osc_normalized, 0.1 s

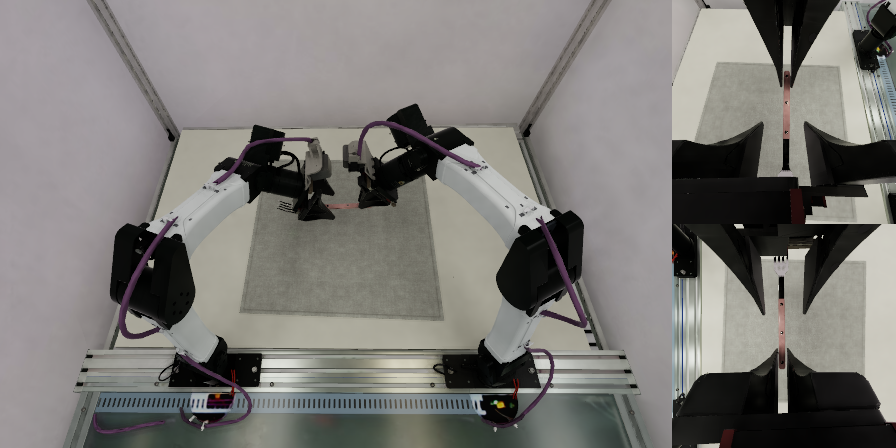R 331 -27 193, -1 76 -65, 100 1 -1, 10. L 335 46 183, 3 -91 -42, -100 -3 -1, 60. Camera -115 15 852, 51 2 -86, 1 -100 -2

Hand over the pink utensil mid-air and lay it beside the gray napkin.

[0.000, 0.000, 0.000, 0.000, 0.000, 0.000, 1.00, -0.002, 0.003, -0.003, 0.000, 0.000, 0.000, -0.45]
